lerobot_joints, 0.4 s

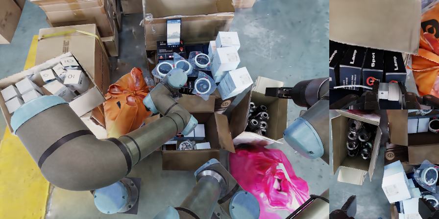R joints 44 -127 110 -96 -71 -41, 375 -323 726, 48 -3 -87, 1 100 -3, 88. L joints 48 -80 119 -146 -67 -54, 561 72 429, 45 13 -89, -28 96 0, 29. Camera 49 55 1268, 40 3 -92, 8 -100 1
{"right_j1.pos": 43.6, "right_j2.pos": -126.7, "right_j3.pos": 109.9, "right_j4.pos": -96.4, "right_j5.pos": -71.3, "right_j6.pos": -41.4, "right_grip.pos": 100, "left_j1.pos": 48.2, "left_j2.pos": -80.2, "left_j3.pos": 119.4, "left_j4.pos": -145.6, "left_j5.pos": -67.0, "left_j6.pos": -53.6, "left_grip.pos": 33}

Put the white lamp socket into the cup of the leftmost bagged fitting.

{"right_j1.pos": 43.6, "right_j2.pos": -126.7, "right_j3.pos": 109.9, "right_j4.pos": -96.4, "right_j5.pos": -71.3, "right_j6.pos": -41.4, "right_grip.pos": 100, "left_j1.pos": 47.5, "left_j2.pos": -82.5, "left_j3.pos": 119.7, "left_j4.pos": -143.8, "left_j5.pos": -66.9, "left_j6.pos": -54.4, "left_grip.pos": 0}
